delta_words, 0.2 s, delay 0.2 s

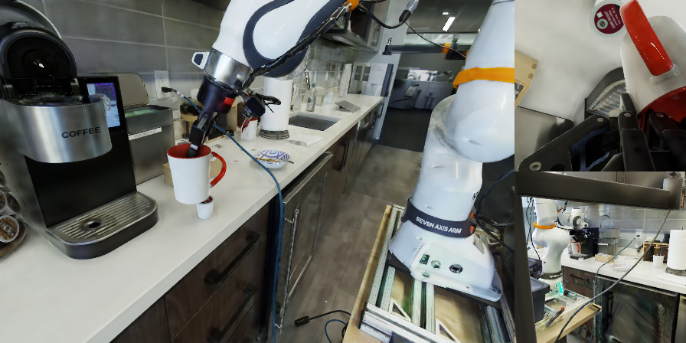R -134 199 535, -39 92 -2, -3 -3 -100, 8. Camera 376, 2 41 91, 100 -6 0

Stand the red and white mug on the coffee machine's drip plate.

R left 15 up 3 away 2 tipnear 1 cw 1 close 8
